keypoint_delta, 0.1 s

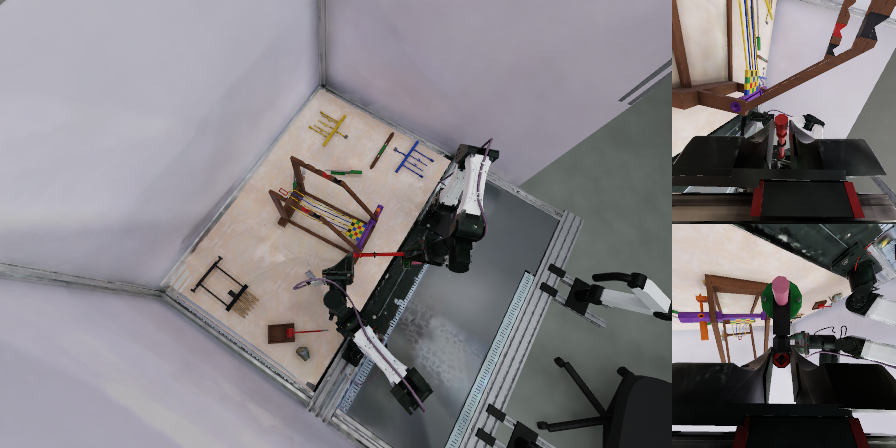R 253 1074 206, -59 79 -14, -2 -19 -98, 25. L 50 1091 201, 2 18 98, -13 -97 18, 20. Camera 1298, 1 96 28, 100 -1 0

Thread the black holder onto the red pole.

R500500500499495476501505524 L503501500503521496498482503
